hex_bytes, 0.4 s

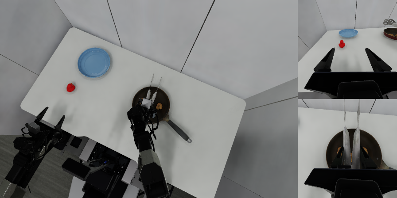R -6 857 180, 25 55 80, 95 0 -30, 43. L -493 839 118, 43 7 90, 90 5 -44, 97. Camera 939, -1 97 22, 100 1 0

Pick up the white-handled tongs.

7CE2398038667FA7A8983800800800800800800000
